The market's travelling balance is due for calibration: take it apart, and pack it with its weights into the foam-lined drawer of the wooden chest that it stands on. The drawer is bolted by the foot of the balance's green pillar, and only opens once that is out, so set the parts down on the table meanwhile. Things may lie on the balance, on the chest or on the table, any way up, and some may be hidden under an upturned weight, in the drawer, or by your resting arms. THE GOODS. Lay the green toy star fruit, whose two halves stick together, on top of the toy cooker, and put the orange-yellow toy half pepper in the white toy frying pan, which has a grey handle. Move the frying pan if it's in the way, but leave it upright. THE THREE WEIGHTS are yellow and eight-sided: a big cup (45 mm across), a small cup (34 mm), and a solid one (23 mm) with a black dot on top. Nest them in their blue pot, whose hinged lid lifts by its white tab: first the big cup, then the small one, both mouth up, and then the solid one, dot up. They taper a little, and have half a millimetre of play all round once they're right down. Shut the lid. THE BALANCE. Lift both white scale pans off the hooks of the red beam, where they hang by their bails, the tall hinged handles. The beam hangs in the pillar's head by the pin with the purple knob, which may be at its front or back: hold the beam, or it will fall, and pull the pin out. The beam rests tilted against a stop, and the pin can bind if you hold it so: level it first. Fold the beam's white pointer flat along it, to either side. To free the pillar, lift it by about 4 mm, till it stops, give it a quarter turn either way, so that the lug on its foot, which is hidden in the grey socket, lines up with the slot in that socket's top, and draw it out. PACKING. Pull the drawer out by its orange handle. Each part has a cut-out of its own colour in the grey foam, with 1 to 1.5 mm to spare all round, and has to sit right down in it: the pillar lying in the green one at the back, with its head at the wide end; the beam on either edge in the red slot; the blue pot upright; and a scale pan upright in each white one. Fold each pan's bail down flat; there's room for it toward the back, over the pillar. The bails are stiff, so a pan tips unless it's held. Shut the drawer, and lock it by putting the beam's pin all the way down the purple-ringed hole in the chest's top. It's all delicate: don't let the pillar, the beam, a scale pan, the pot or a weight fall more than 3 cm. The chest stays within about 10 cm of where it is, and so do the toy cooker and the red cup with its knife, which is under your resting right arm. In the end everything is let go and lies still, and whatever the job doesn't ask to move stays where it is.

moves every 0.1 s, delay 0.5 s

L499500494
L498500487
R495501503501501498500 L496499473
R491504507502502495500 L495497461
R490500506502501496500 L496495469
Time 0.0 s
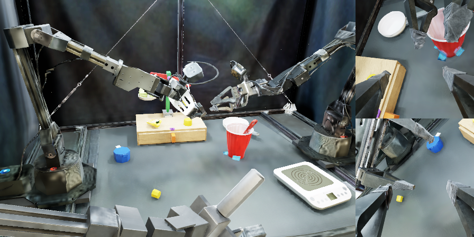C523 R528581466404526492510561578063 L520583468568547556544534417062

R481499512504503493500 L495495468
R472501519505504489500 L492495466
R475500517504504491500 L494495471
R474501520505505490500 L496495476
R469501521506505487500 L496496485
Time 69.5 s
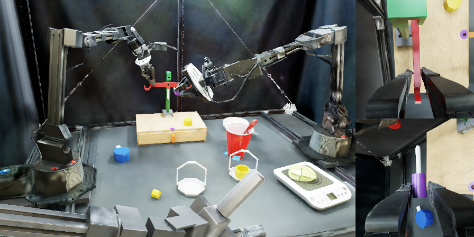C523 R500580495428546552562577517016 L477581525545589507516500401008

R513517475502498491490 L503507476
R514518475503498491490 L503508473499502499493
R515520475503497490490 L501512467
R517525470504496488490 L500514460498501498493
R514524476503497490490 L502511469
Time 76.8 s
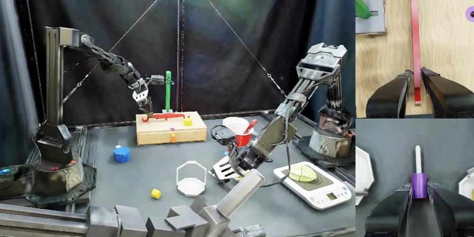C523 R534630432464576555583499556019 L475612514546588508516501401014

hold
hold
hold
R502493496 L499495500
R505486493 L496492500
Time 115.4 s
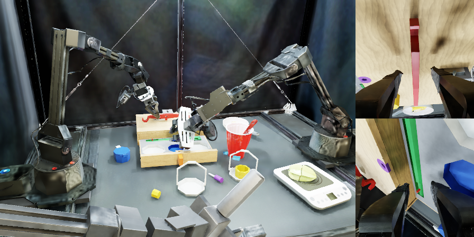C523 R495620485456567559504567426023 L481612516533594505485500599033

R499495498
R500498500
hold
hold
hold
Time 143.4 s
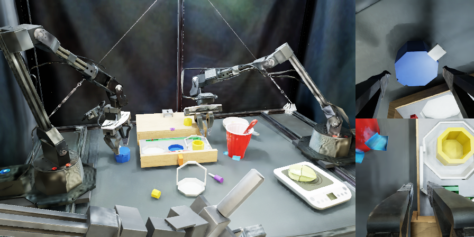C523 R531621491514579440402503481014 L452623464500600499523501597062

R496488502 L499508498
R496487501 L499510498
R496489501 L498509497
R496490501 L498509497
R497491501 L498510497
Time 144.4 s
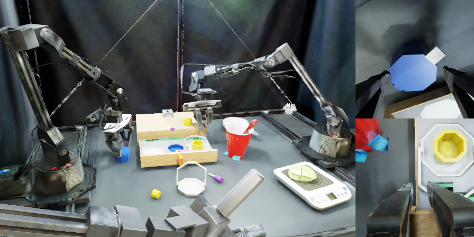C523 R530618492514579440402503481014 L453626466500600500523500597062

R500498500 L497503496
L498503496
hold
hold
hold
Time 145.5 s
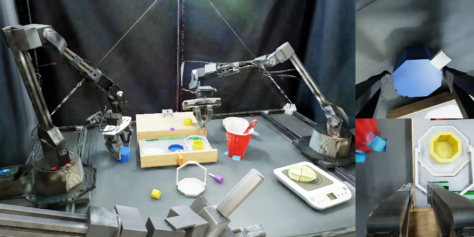C523 R529616492512579440402502482014 L452628465499600500523500597062

R530478514 L500500500500500500490
R531478515
R532478516
R523486512
R523486511 L501496501
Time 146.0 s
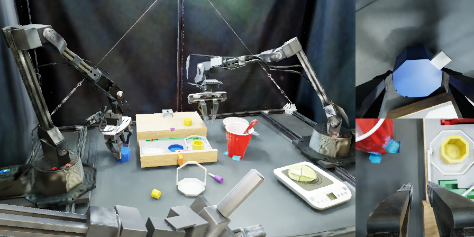C523 R536607495512579440401502483014 L452628465499600500523500597053

R527484512 L500493501
R528482514 L501491501
R525485513500499500500 L504481503
R521489511 L506472506
R514495506 L511469508502505498490
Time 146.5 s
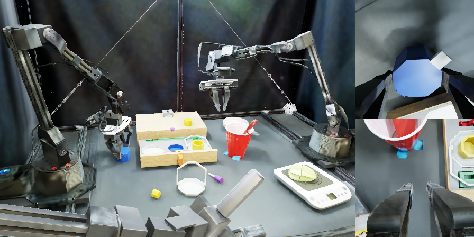C523 R547598501512579440401502483014 L452628465499600500523500597053

R508501502 L515470508502509498490
R503504501 L523476508501515498490
R503505500 L529479509501520498490
R502505499 L534484510501522498490
R502504500 L537486510501523498490
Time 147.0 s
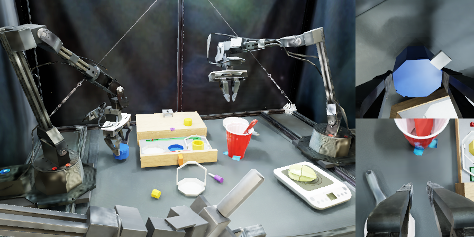C523 R556590506511579440402500483014 L452622464498600498524502597053

R501504500 L539487510501523498490
R500503500 L541487511501523498490
R500503500 L542488510501523498490
R500503501 L542488510501523498490
R499502500 L542488510501523498490
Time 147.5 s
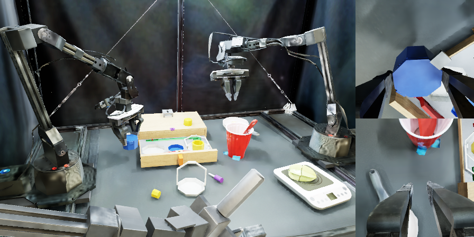C523 R557590506512579440402501482014 L462615467498600499551502586053

L542489510501523497490
L542489511501522497490
L541488510501522497490
L539490509501523497490
L538490509502523497490
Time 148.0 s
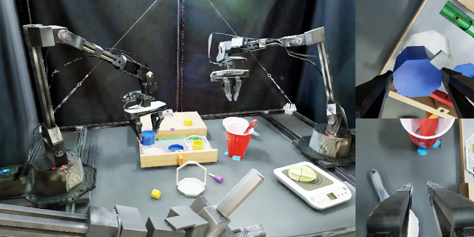C523 R557590506512579440402501482014 L478613470497600499578503562053

L531497507501520497490
L526501506501516497490
L517500505501510497490
L512500505502505497490
L509501505502502497490
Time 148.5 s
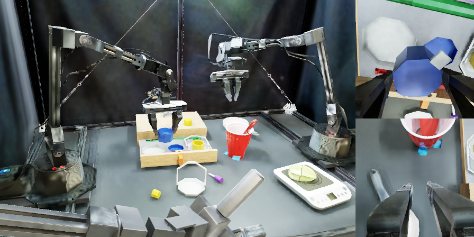C523 R557591506513579439402502481014 L493612473497600499595503531053

L507502504502502497490
L507501503502502497490
L505501502502502497490
L503502502
L502503501
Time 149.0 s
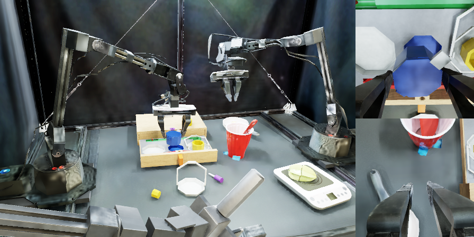C523 R557591506513579439402502481014 L498616473497600498598503518053

L501503502
L502499502
L502497502
L502495502
L502495501
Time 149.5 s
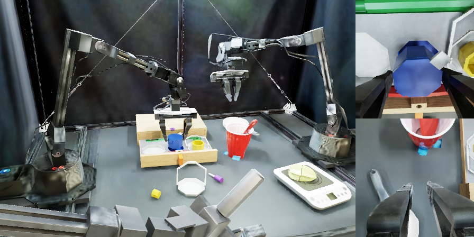C523 R557591506513579439402502481014 L499619474499600499599501517053

L502494502
L502494502
L502494502
L502495501
L502495501
L502495501
L502495501
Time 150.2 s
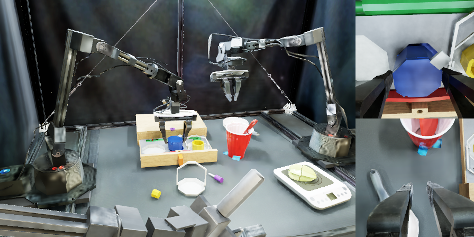C523 R557591506513579439402501481014 L499621474499600500599501516053

L502496502
L501497501
hold
hold
hold
hold
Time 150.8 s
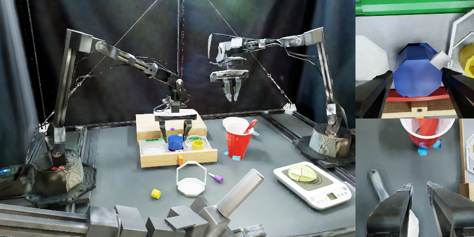C523 R557591506513579439402501481014 L500620474500600500599500516053

L501500500
L500501500
L501503499
L500504499
L500506498
L499507498
L498508497
L497509497
L496512497
L496514497
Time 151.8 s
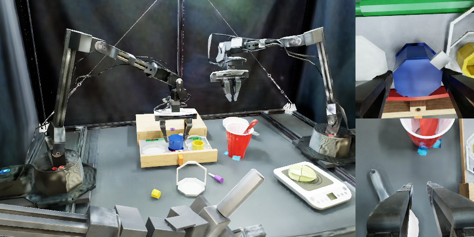C523 R557591506513579439402501481014 L500619474501600501599499515053

L496516497498500503490
L496518497498500503490
L496516497498500503490
L496513497498500503490
L496512497498500503490
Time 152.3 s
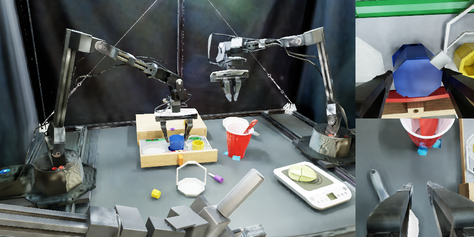C523 R557591506513579439402501481014 L501620475502600502599497515053

L495512497498500503490
L496512497498500503490
L495512497498500503490
L500500500500500500490
L500500500
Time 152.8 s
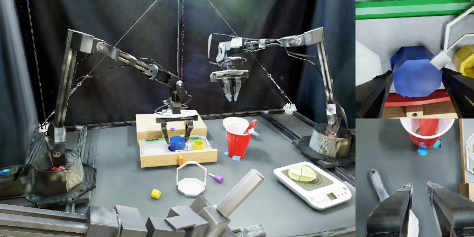C523 R557591506513579439402501481014 L501621475502600502599497515053

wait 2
L498501500
L498501498499500501490
L496500498
L495500497499500502490
L495501497
L495502496499499503490
L496502497
L497502498
L498502498
L498503499
L498503499
L498502499
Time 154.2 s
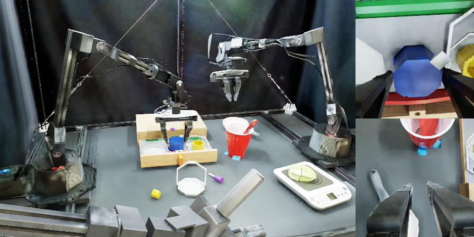C523 R557591506513579440402501481014 L500621474500600501599500515053

L499502499
L499502499
L499502499
L499502499
hold
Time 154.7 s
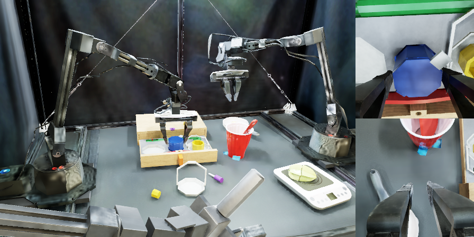C523 R557591506513579440402501481014 L500621474500600501599500515053

hold
hold
L500502499
L500503500
L501506500
L501508500
L501506500
L500505501
L500503501
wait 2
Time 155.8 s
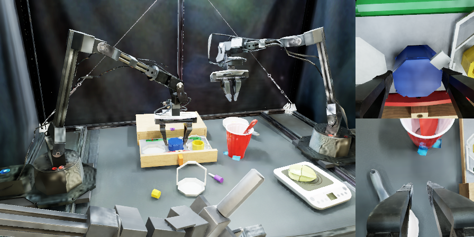C523 R557591506513579440402501481014 L500623473499600500599501515053

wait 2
R505498498501503499500 L500500501500500499514
R509495496502505498500 L500500501500500499510
R520489492503510497500 L499500501500500500507
R529484489504514496500
R535481488504517495500 L499495500
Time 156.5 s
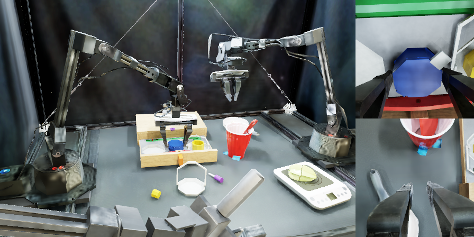C523 R557591506513579440402501481014 L500625473499600501599501515053

R537481487504518495500 L500491500
R528486490503514496500 L501491500
R527488489503513496500 L503482502500502499500
R530488488504515496500 L505472504500503498500
R527489489503513497500 L507469506498507498500
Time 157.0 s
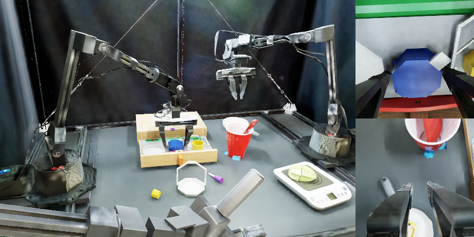C523 R565586503508581441400507496014 L500625473499600501599501515061

R521493492502510497500 L510469508497511498500
R512498496500506498500 L511474512494514499500
R506501498500503499500 L512481514492517500500
R503503499 L511488515491519501500
R502503499 L511490515491519501500
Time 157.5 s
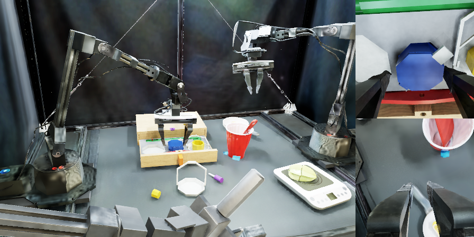C523 R577579498500584446402511518014 L499621473496600498599504510061

R502503499 L511490515491519501500
R502503499 L511490515491519501500
R501502500 L511491514491519501500
L511492513491520501500
L509494512492519500500
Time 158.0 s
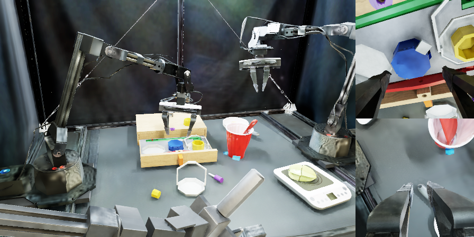C523 R579578497498585447403512522014 L503614477492599487598505482061

L508495510492517500500
L504503506494512499500
L502509502496508499500
L502505502498504498500
L501506500
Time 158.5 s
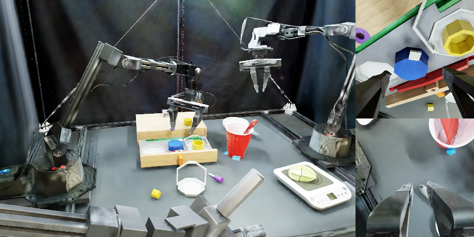C523 R580578497498584446403513523014 L506613482483596476587504452061

L500506499
L499507499
L498506498
L499504498
hold
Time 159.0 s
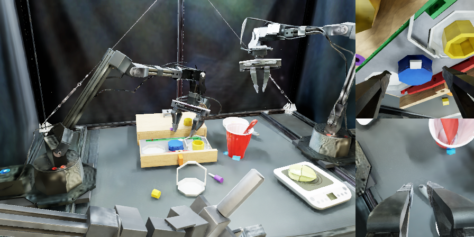C523 R580578497498584446404513523014 L507616482479594473581501441061

L501499499
L500500499
L500500498
L500498499
L501495500
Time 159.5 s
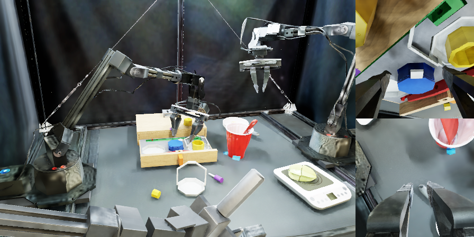C523 R580578497498584446404513523014 L506621481479594472581501441061

L502494500
L502494500
L502493500
L501494500
L502494500
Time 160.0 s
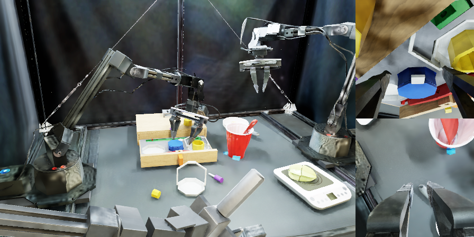C523 R580578497498584446404513523014 L505623481479594472581501441061

L501495500
L501495501
L501497501
L501498501
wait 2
L500497499501502500460
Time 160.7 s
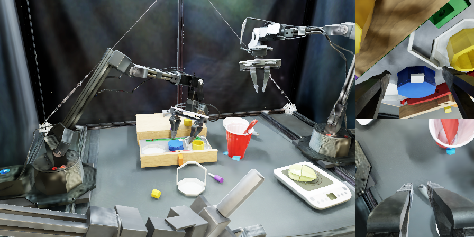C523 R580578497498584446404513523014 L505622481480594472581500441061

L500496499501503499460
L500497498501502499460
L500499498500502500479
L499501498500501501492
L500501498500501501492
L500501498500501501492
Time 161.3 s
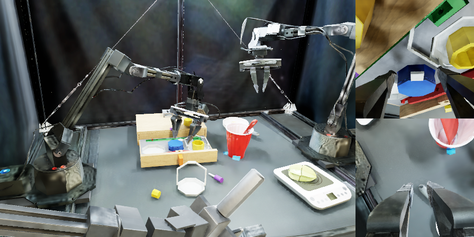C523 R580578497498584446404513523014 L505621481480594473580500440029

L500501498
L499498498505500497490
L500494499510500493490
L500491498515500489490
L499488499518500486490
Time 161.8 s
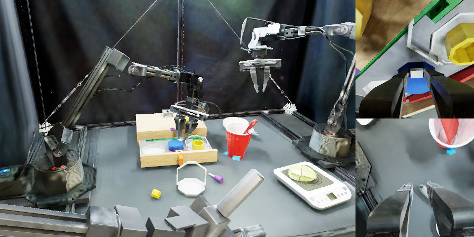C523 R580578497498584446404513523015 L505621481480594474579500439016

L499486500519499485490
L498487499519499485490
L497489498519499485490
L497490497520500485490
L497491497520500485490
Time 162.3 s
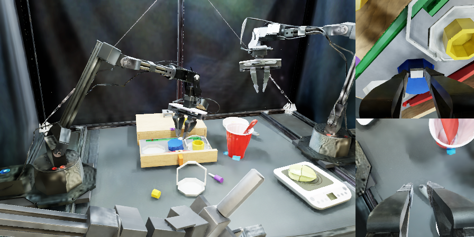C523 R580578497498584446404513523015 L505618480491599489579500438016

L497491497519500485490
L497492496519500485490
L495494495519501485490
L494495494520501486490
L495496494520502486490
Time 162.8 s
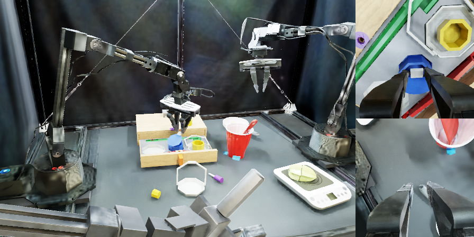C523 R580578497498584446404513523015 L504611479513597519579501439016

L494498493520503487490
L495498493520503487490
L494500492520504489490
L494501491521504490490
L494502490522505490490
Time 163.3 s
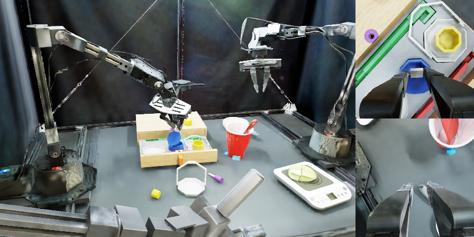C523 R580578497498584446404513523015 L502606476534582546581499442016

L493503490522504490490
L494503490522504490490
L492507491521503491490
L495509494515503496490
L495510495513502497490
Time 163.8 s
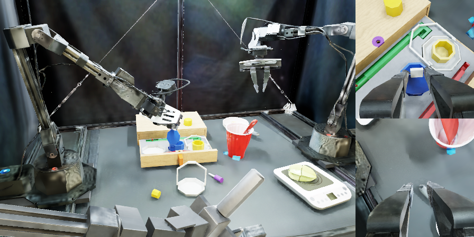C523 R580578497498584446404513523015 L499603472549555567582496443016

L495512495512501496490
L493512494513500495490
L496511496509501498490
L495511496509500498490
L494511496511500496490
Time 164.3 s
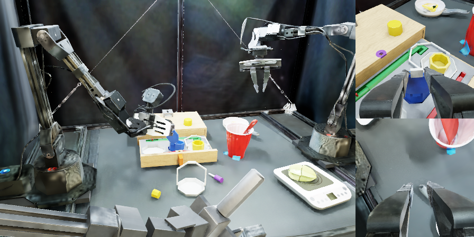C523 R580578497498584446404513523015 L496601469558527577580497441016

L494511496510500497490
L495509498507500500490
L497509499503501502490
L497509500501500503490
L497510500501500504490
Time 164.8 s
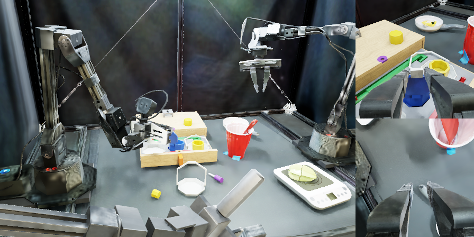C523 R580578497498584446404513523015 L495602467559509580581497441016

L497509501501500504490
L497509501501500503490
L497508501
L497505501
L497504501
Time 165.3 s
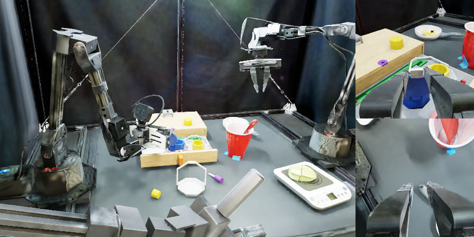C523 R580578497498584446404513523015 L494602466560503580580498440016

L498503502
L499502501
hold
L499501501
L499500501
